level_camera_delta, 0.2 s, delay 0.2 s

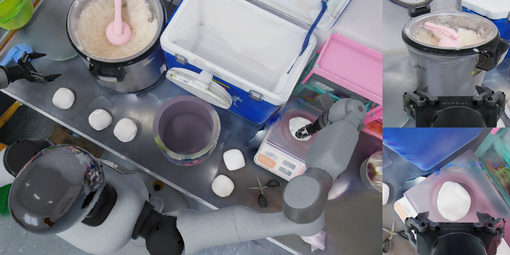R 446 1218 316, -4 99 11, 90 -1 44, 101. L -508 1110 539, 64 58 51, 63 -1 -78, 102. Camera 1397, 0 97 26, 100 0 0

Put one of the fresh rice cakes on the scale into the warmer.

R506504503500505501501
